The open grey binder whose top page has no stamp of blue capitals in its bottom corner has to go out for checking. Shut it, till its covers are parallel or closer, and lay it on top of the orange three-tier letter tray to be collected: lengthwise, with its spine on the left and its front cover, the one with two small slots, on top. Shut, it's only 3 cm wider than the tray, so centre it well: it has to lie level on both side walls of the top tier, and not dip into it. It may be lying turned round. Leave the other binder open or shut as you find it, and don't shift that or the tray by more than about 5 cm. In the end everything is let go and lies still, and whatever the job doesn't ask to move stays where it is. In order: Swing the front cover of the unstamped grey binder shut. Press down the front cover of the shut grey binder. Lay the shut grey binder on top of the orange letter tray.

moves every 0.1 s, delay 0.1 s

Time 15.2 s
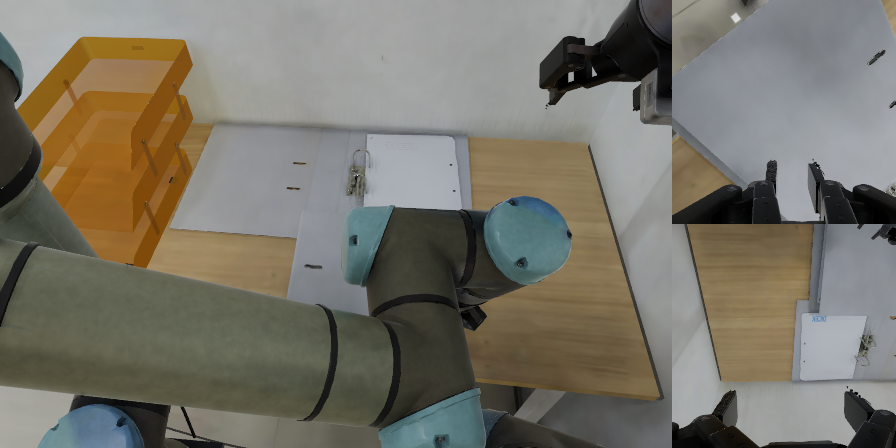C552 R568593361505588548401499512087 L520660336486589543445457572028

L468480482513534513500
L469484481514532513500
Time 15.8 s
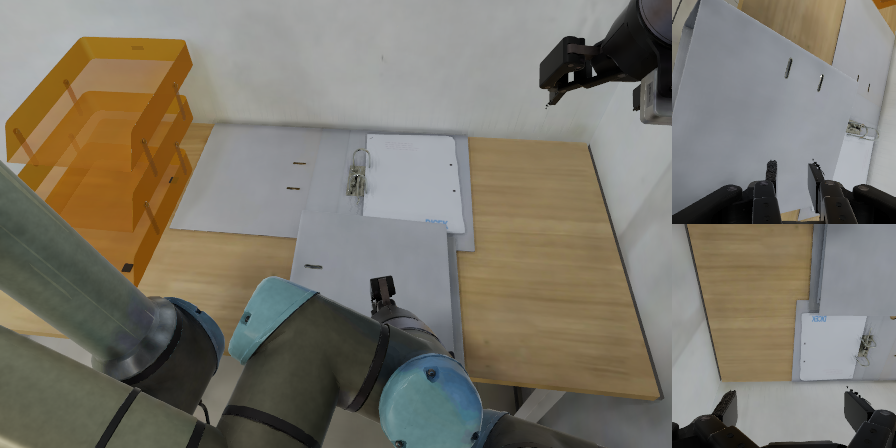C552 R568593361505588548401499512087 L506656325497571570492430571028

L492530462523509505500
L498540460525504503500
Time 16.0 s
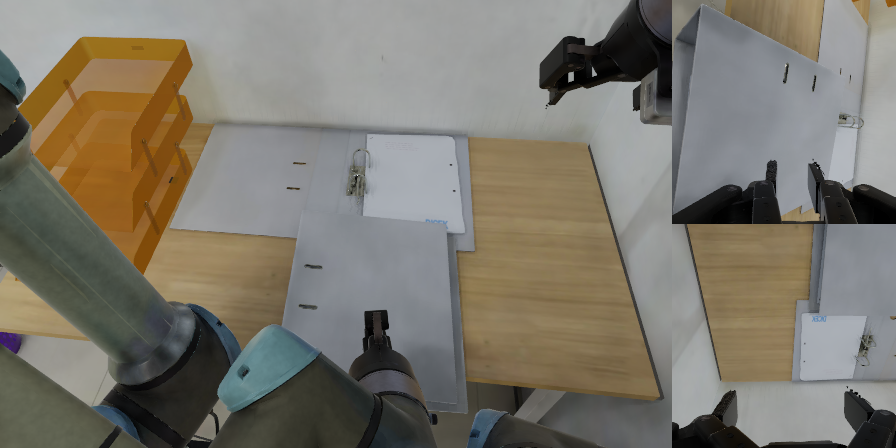C552 R568593361505588548401499512087 L504661319500560580499420560028

L499543460526502501500
L500545468525500501500
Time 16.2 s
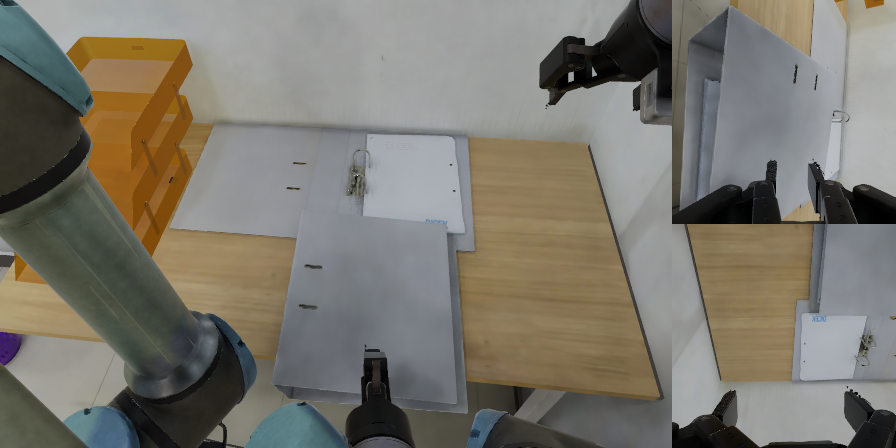C552 R568593361505588548401499512087 L504669311501547588500412547028

L499544474524500500500
L500544486522500501500
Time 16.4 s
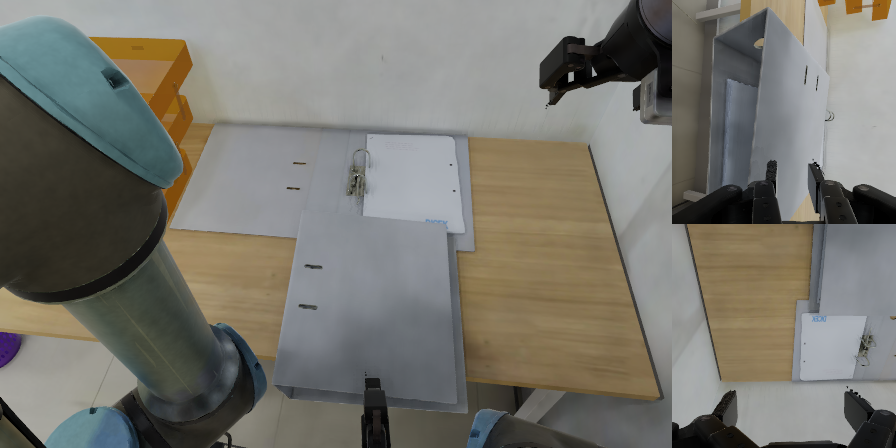C552 R568593361505588548401499512087 L503676307501533594500406533028

L500545493522500500500
L500542501520500501500
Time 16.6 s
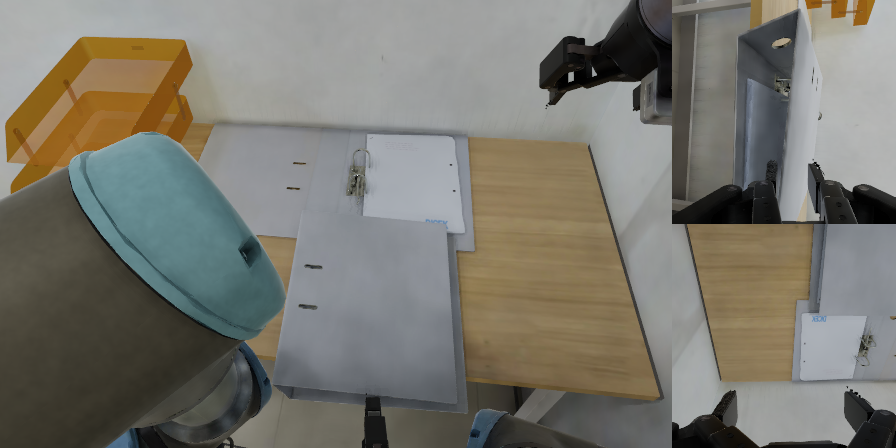C552 R568593361505588548401499512087 L503684305501520598500402520028

L500539503518500500500
L500528503513500500500
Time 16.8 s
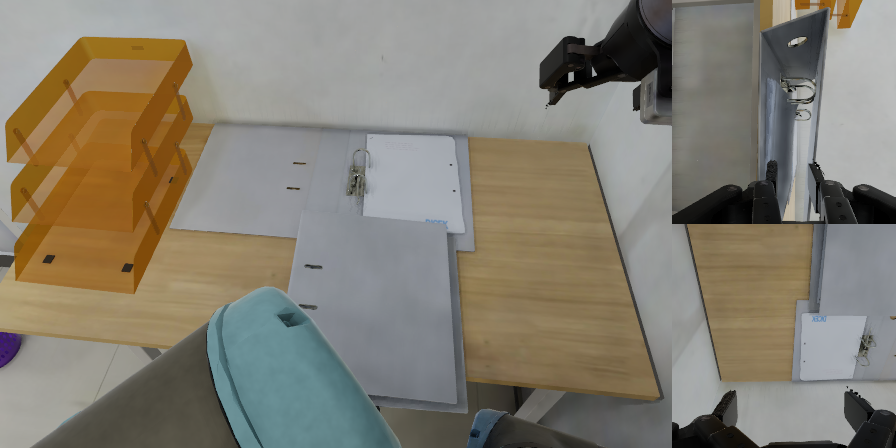C552 R568593361505588548401499512087 L503692305501508600500400508028

L500519503509500500500
L500508501504500500500
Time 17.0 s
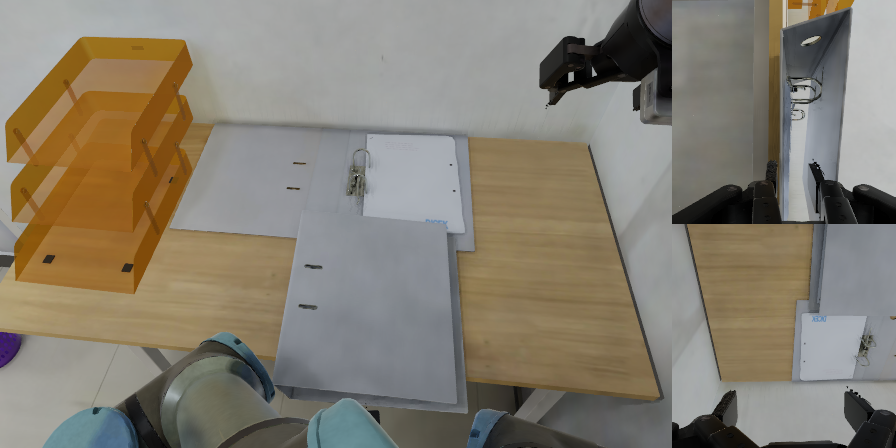C552 R568593361505588548401499512087 L503696306501501600500400501028

L500504501
hold
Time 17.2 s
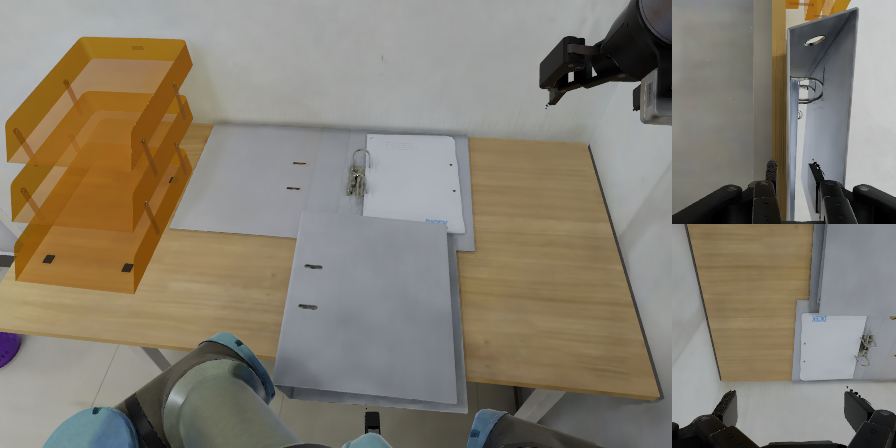C552 R568593361505588548401499512087 L503696306501500600500400500028

hold
L500500503
L500500507
L500500515
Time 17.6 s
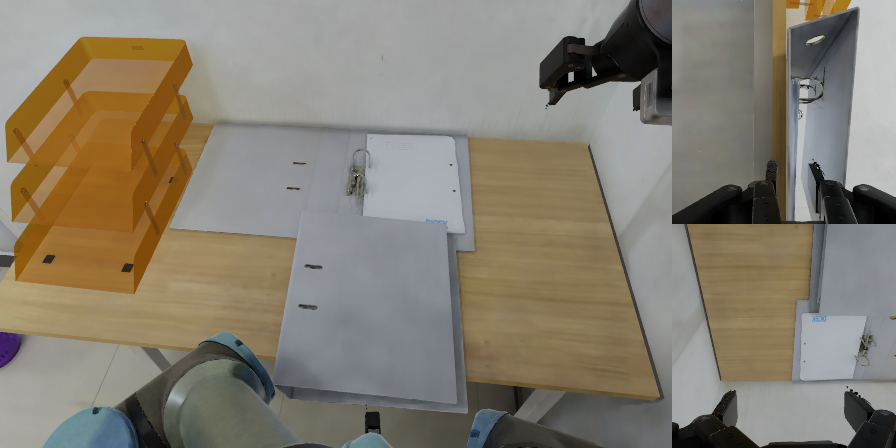C552 R568593361505588548401499512087 L503696307501500600500400500028

L499501521
L499501527
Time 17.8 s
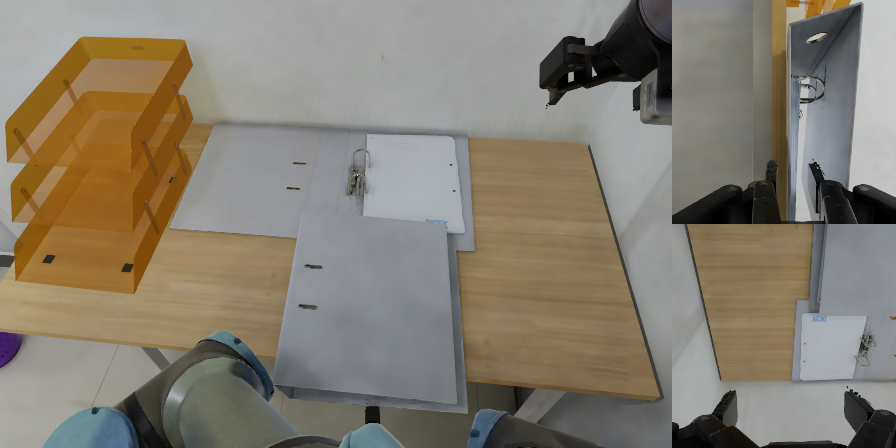C552 R568593361505588548401499512087 L503697311501500600500400500028

L499500529
L500500529
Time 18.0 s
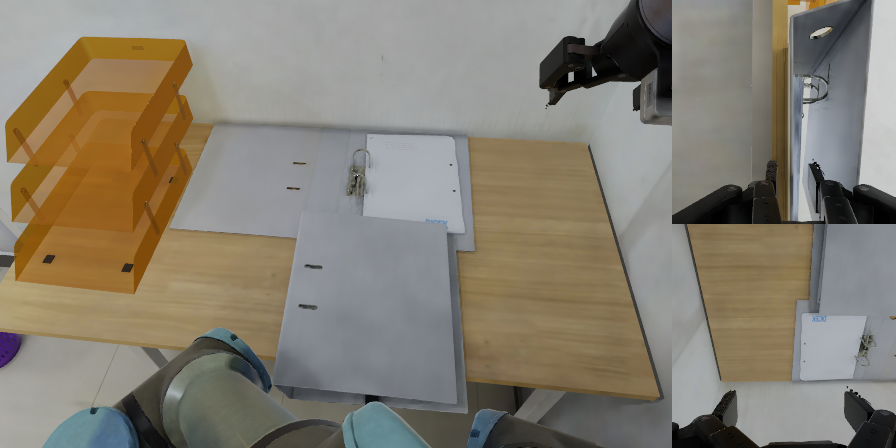C552 R568593361505588548401499512087 L504697317501500600500400500028

L500500526
L499500519
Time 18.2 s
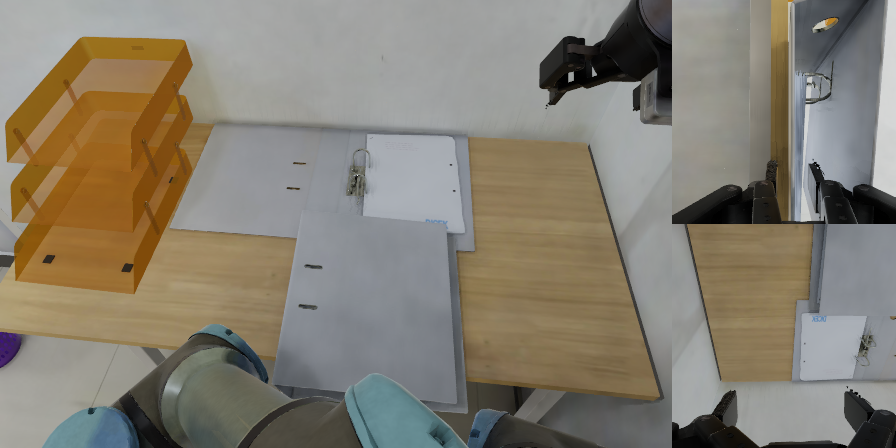C552 R568593361505588548401499512087 L504697320501500600499400500028

L499500514
L499500506
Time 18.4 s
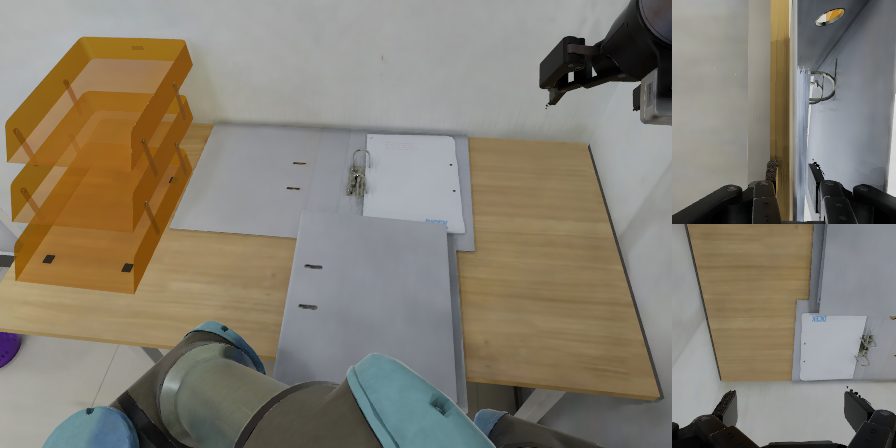C552 R568593361505588548401499512087 L504697323501500600500400500028

L500500503
hold
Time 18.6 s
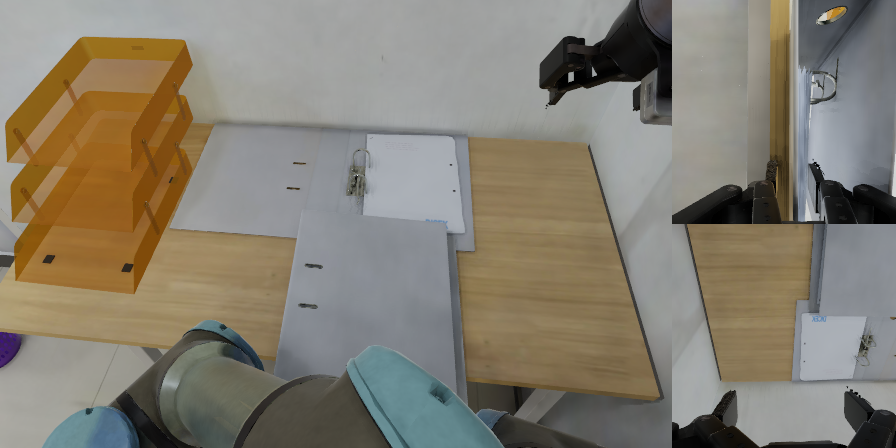C552 R568593361505588548401499512087 L504697323501500600499400500028

hold
L500500500500500501472
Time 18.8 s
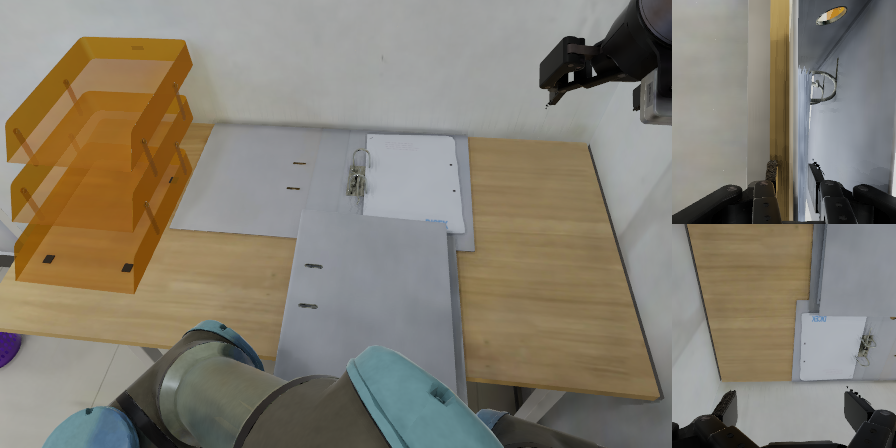C552 R568593361505588548401499512087 L504697323501500600499400500028

L500500500500500501472
L500500500500500500474
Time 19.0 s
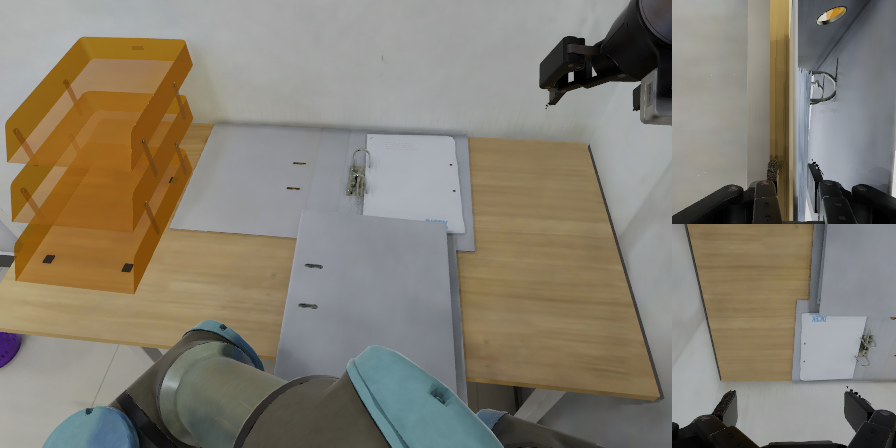C552 R568593361505588548401499512087 L504697323501500600500400500009

L500500500500500500492
hold
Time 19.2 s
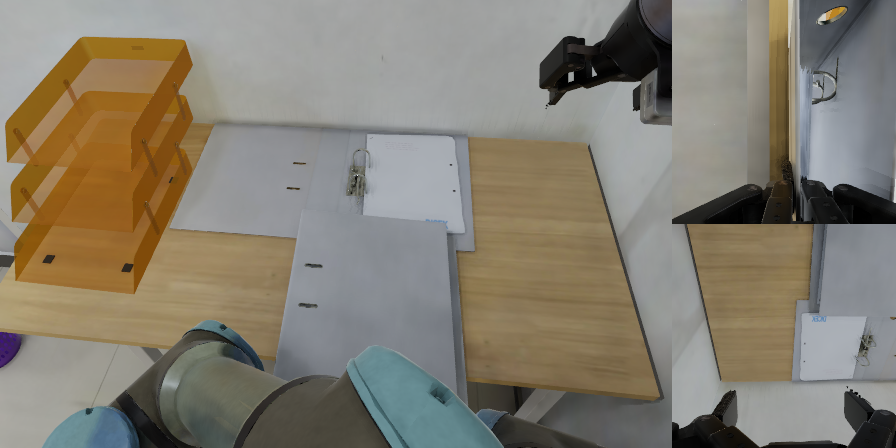C552 R568593361505588548401499512087 L504697323501500600500400500004

hold
hold
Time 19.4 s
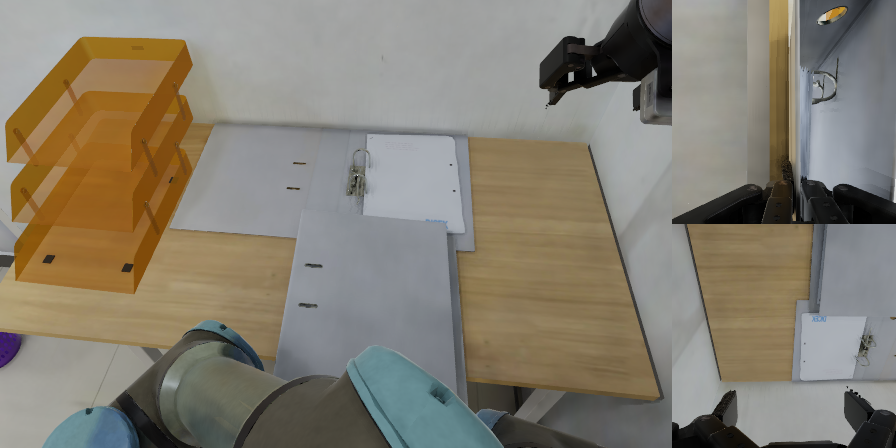C552 R568593361505588548401499512087 L504697323501500600500400500004

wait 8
L500496501501500500496
L500492501502500500496
L501482503505500500496
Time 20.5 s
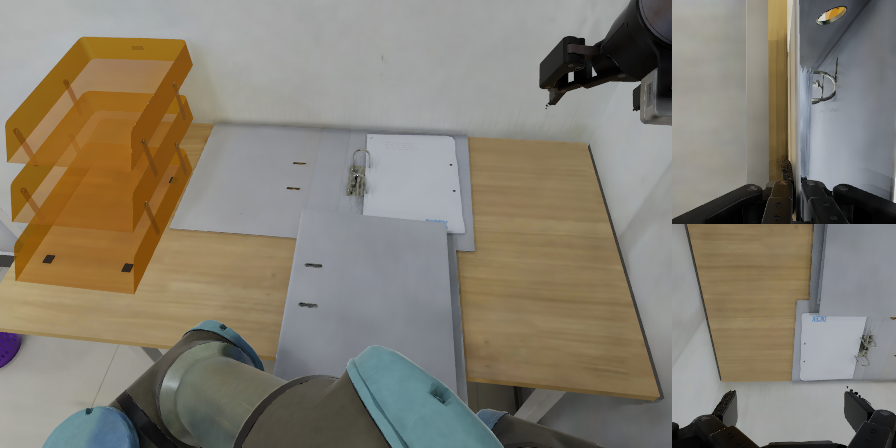C552 R568593361505588548401499512087 L504695324502498600500400498005

L503476505507500499496
L505472517508501499495
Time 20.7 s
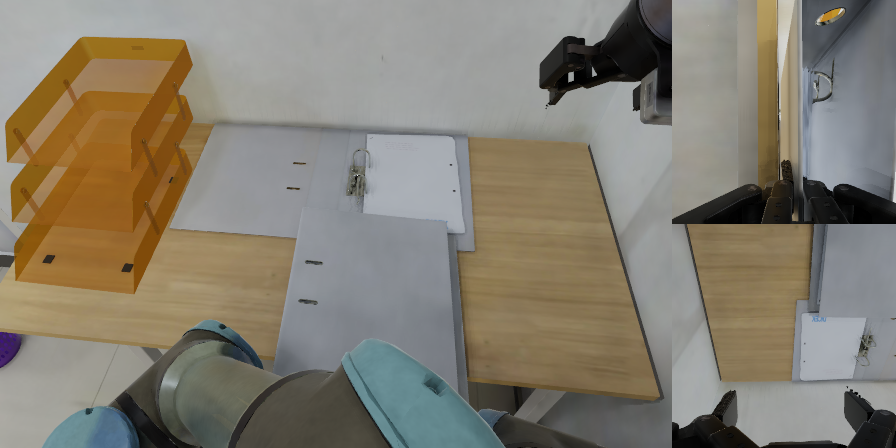C552 R568593361505588548401499512087 L504692324502495600500400495005

L506474527508501500495
L504472536506501500495
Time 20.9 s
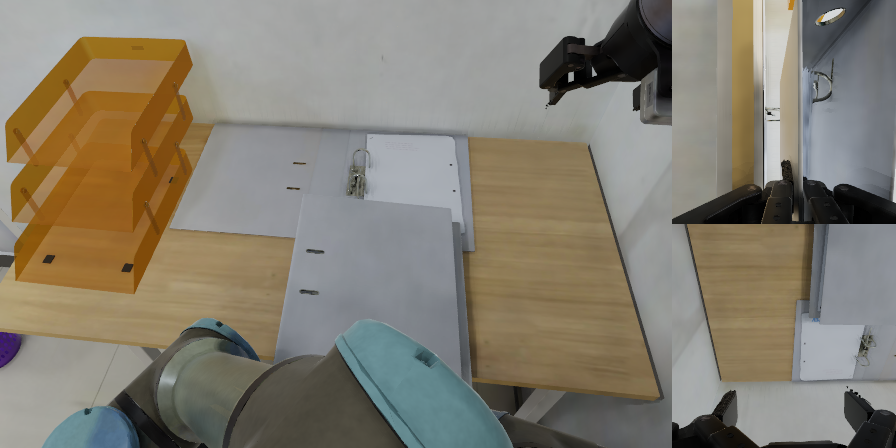C552 R568593361505588548401499512087 L506686330503489599500401489005

L503469537504500500495
L495463536500498499495
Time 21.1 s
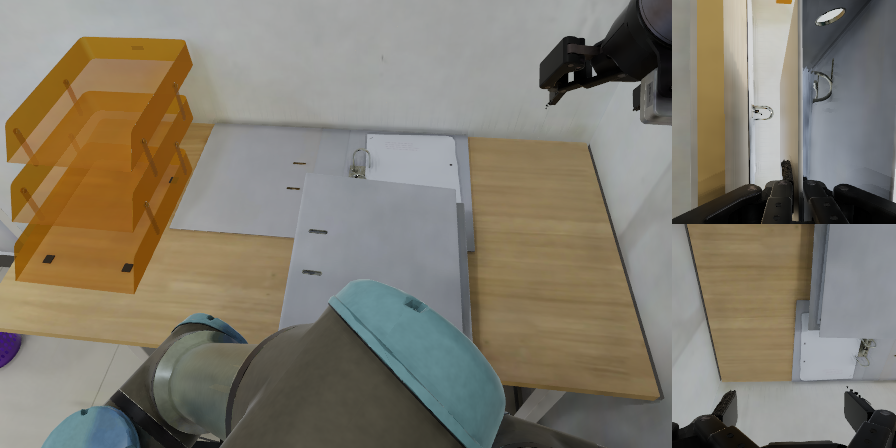C552 R568593361505588548401499512087 L506680337503487599500401487005

L488459534497496500495
L482455532493495499495
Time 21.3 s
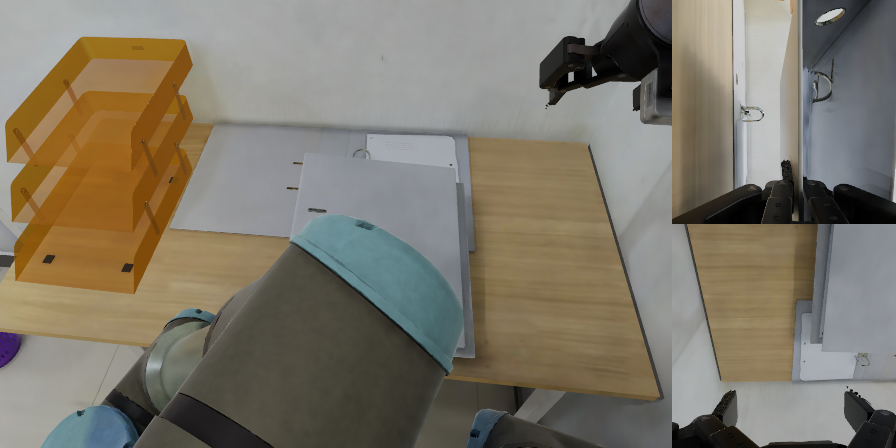C552 R568593361505588548401499512087 L505675341501488599500401488005

L480453532492496500495
L479452531490496499495
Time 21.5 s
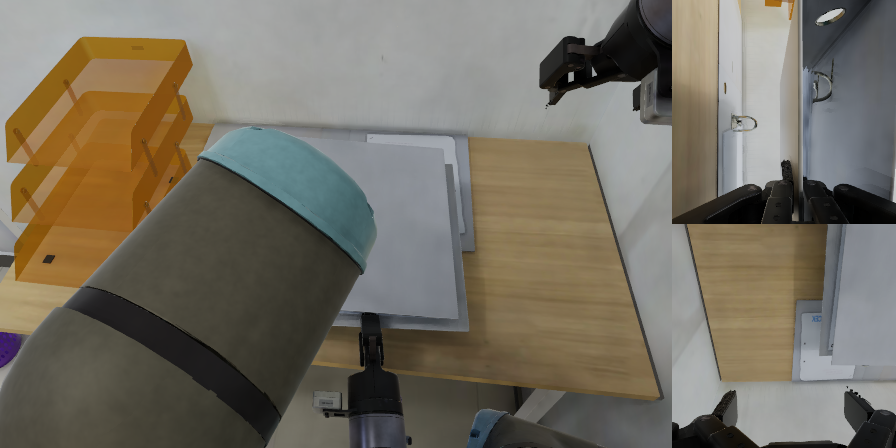C552 R568593361505588548401499512087 L501664349497495600500400495005

L478452530490496500495
L478451528488497499495
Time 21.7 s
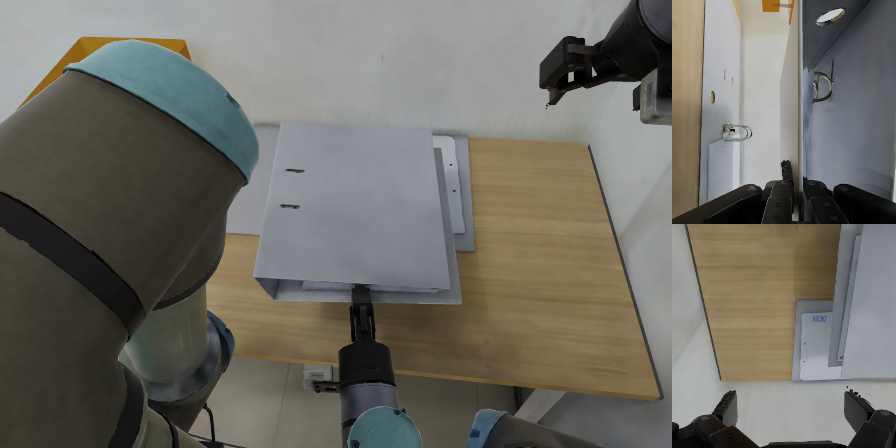C552 R568593361505588548401499512087 L498657353495500600500400500005

L478451527487498499495
L478450526486498498495
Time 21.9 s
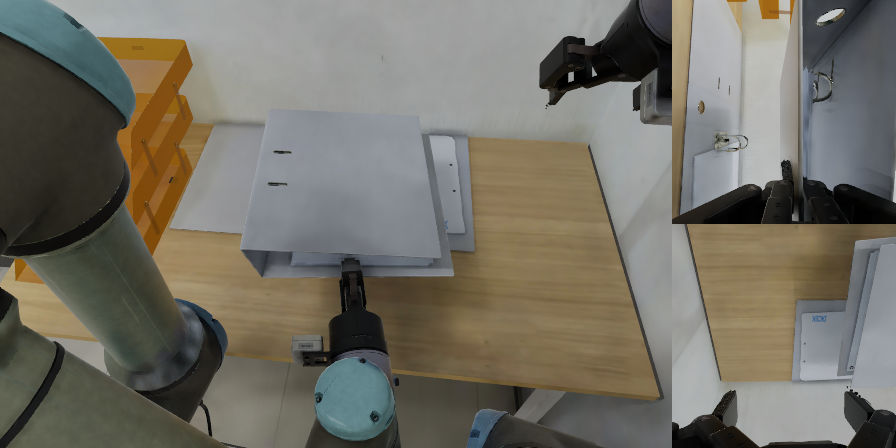C552 R568593361505588548401499512087 L493647359494510599499400510005

L478450526486498498495
L478450526486498498495
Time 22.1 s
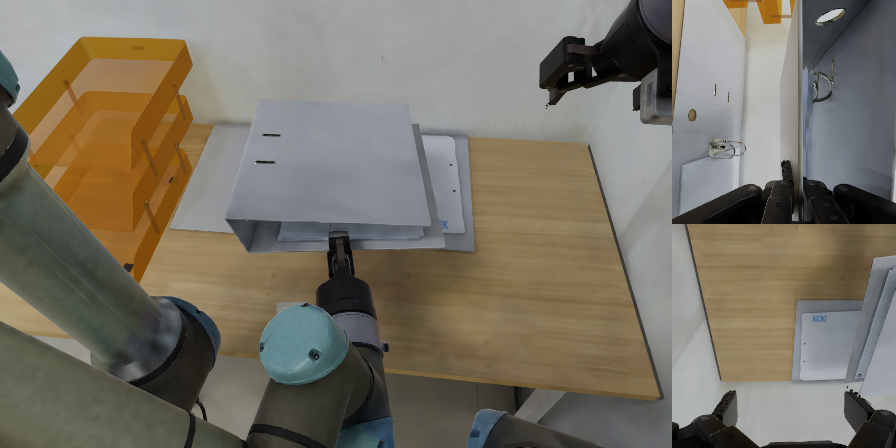C552 R568593361505588548401499512087 L490640362492516598499401516005

L478450526486499498495
L478453525487499499495
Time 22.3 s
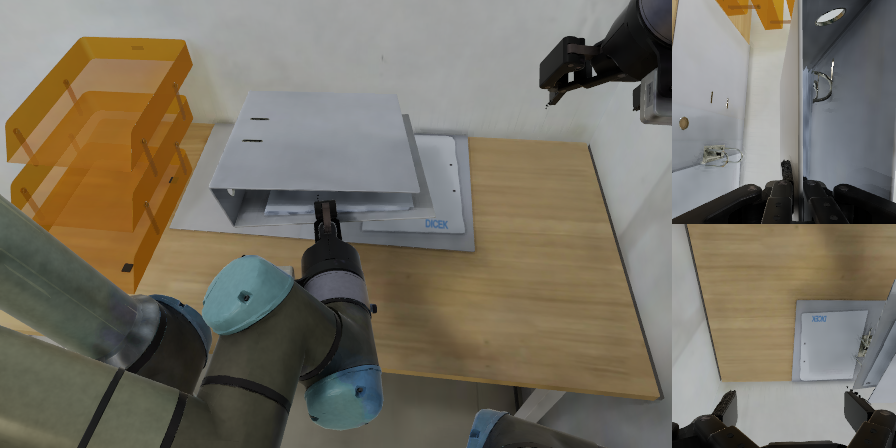C552 R568593361505588548401499512087 L486631367492525596497403525005

L477455524488499499495
L476458524490500499495
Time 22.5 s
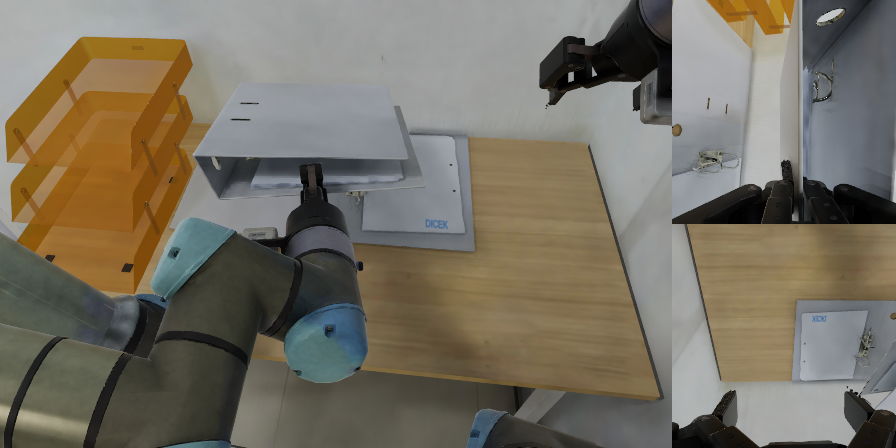C552 R568593361505588548401499512087 L482623372491533594497406533005

L474459524492500499495
L470462525494502499495
